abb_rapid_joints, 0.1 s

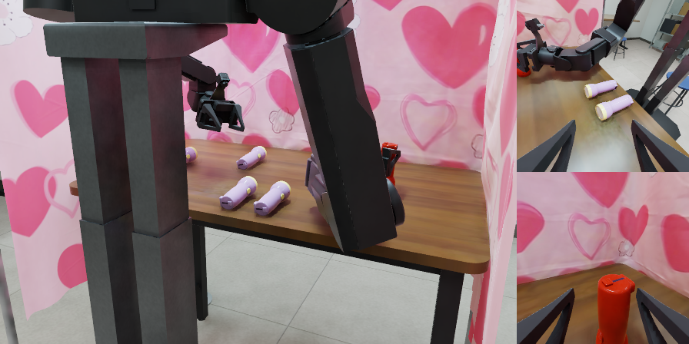R joints -15 11 35 -80 -23 -58 -12, 518 -243 98, 88 -46 10, -46 -89 0, 73. L joints 78 -31 -110 63 9 -69 65, 402 122 148, -52 -79 -33, -85 52 11, 65. Camera -569 -399 377, 87 40 -30, 42 -91 0
T_ROB_R: MoveAbsJ [-15.3,11.5,34.5,-79.9,-22.8,-57.9,-11.9], vmax, fine, tool0;
T_ROB_R: g_MoveTo 73.3;
T_ROB_L: MoveAbsJ [78.3,-30.9,-110.1,63.2,9.2,-68.6,64.9], vmax, fine, tool0;
T_ROB_L: g_MoveTo 65.3;

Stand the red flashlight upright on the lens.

T_ROB_R: MoveAbsJ [-12.4,12.2,37.6,-86.8,-18.3,-62.4,-7.1], vmax, fine, tool0;
T_ROB_R: g_MoveTo 75.0;
T_ROB_L: g_MoveTo 66.3;
